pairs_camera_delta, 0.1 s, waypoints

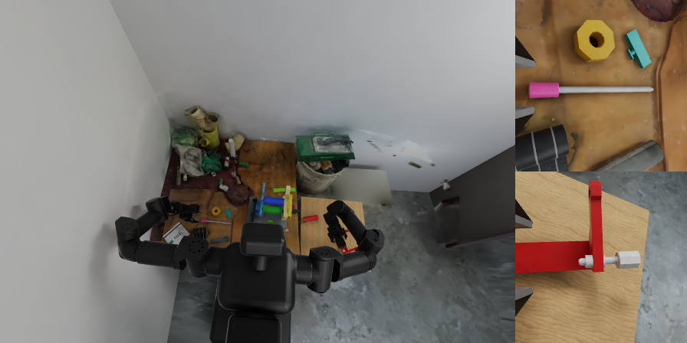R 496 411 1370, 44 65 61, -89 40 22, 55. L -365 281 1377, 46 45 76, -10 88 -46, 37. Camera 1424, 2 -47 -88

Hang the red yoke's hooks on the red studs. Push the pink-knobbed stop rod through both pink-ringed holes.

R: position x=+5 y=+2 z=+1 rotation rx=-0.4 ry=+0.1 rz=-1.8 | L: rotation rx=-0.1 ry=-0.1 rz=+0.1 grip=+1
